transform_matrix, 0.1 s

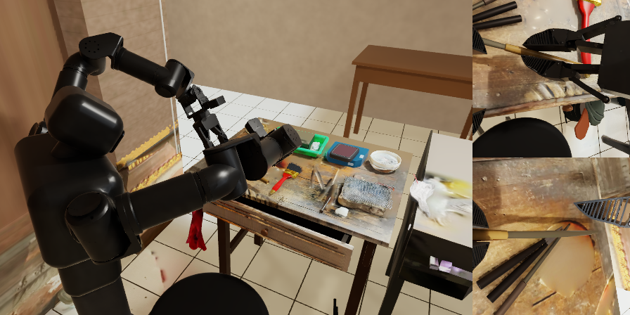R 576 37 50, -11 65 -75, 99 16 0, 12. L 511 107 112, 19 -54 -82, -94 -34 0, 50. Camera -58 -822 765, 48 70 -53, 82 -57 0
right matrix: -0.119 0.987 -0.110 0.576 0.740 0.161 0.653 0.037 0.662 -0.004 -0.750 0.050; gripper: 0.012
left matrix: 0.275 -0.942 0.192 0.511 -0.773 -0.335 -0.539 0.107 0.572 0.000 -0.820 0.112; gripper: 0.050

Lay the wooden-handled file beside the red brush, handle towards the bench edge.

right matrix: -0.111 0.989 -0.099 0.579 0.741 0.148 0.655 0.036 0.663 0.000 -0.749 0.053; gripper: 0.000
left matrix: 0.274 -0.943 0.191 0.511 -0.773 -0.334 -0.540 0.107 0.572 0.001 -0.820 0.112; gripper: 0.051
